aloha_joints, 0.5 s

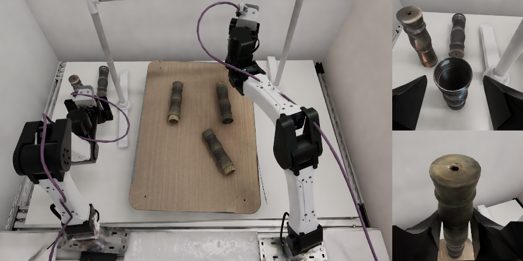R joints 22 128 110 17 38 -1, 627 -134 293, 97 -23 -2, -23 -97 1, 37. L joints 11 105 29 67 0 0, 437 377 103, 97 17 -16, 17 -99 0, 78. Camera -141 -3 961, 50 1 -87, 5 -100 1
[0.186, 1.839, 0.511, 1.175, -0.008, -0.007, 0.87, 0.381, 2.232, 1.918, 0.303, 0.664, -0.014, 0.41]

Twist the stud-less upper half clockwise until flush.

[0.190, 1.846, 0.523, 1.173, -0.003, -0.008, 0.83, 0.380, 2.232, 1.918, 0.303, 0.664, -0.014, 0.39]
